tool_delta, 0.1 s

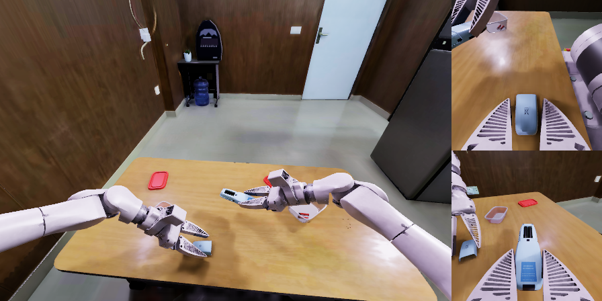R 74 575 475, -76 55 36, 43 0 90, 52. L -84 656 333, 71 71 -1, -1 0 -100, 62. Base. Camera 680, 0 58 81, 100 1 0

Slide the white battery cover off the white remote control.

R503496503500500498460 L499503498500499500501 B500500500
